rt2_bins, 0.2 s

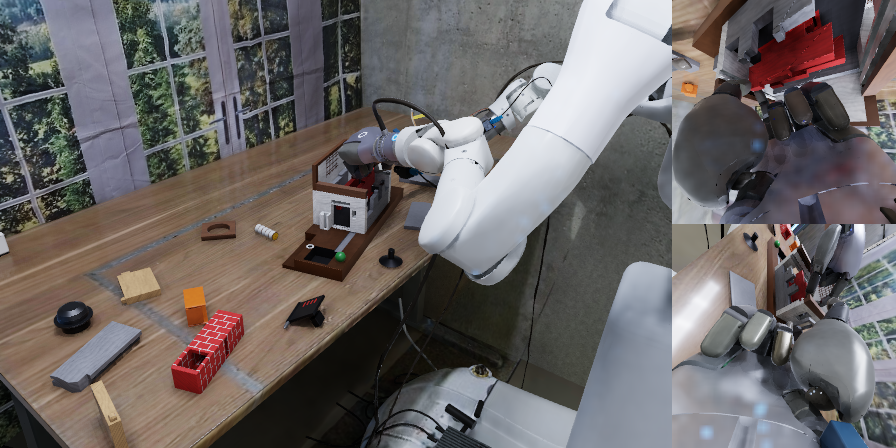R 443 -143 119, 18 98 8, -16 -5 99, 68, tips -78 -121 231, -78 -203 231, -38 -144 129, -10 -143 128, 2 -156 117. L 503 -60 107, 21 -46 -86, 95 30 7, 8, tips -57 155 217, -58 171 219, -30 148 125, -9 148 127, 6 160 114. Camera -58 863 550, 51 -71 -48, -81 -58 0

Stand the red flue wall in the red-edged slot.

0 128 128 128 128 128 128 66 128 128 128 128 128 128 128 128 128 128 128 128 128 128 128 128 128 125 128 128 128 255 128 128 128 128 128 128 128 128 128 128 128 128 128 128 128
